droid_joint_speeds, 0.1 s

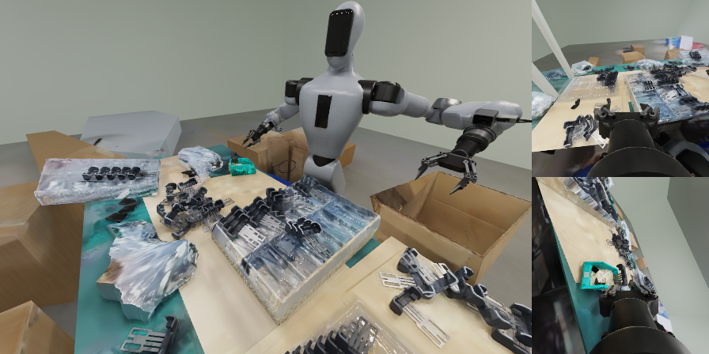R joints -149 89 78 129 -22 31 -5, 143 -454 151, 91 -13 -39, 30 -43 85, 25. L joints 134 -51 -112 -124 -52 34 50, 302 432 272, 74 -34 -58, -42 -91 -1, 90. Camera 986 318 582, -70 -51 -50, -58 81 0

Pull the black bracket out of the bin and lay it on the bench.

[0.78, -0.04, -0.01, -0.65, -1.63, 0.78, 1.06, 0.74, 0.00, 0.00, 0.00, 0.00, 0.00, 0.00, 0.00, 0.00]
